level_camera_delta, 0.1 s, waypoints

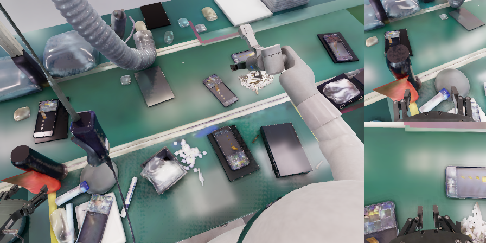R 230 730 658, -25 76 60, 92 -1 40, 17. L -393 576 103, 3 57 82, 100 -2 -2, 70. Camera 789, 0 89 47, 100 0 0

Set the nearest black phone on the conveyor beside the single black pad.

R490500475495493498499
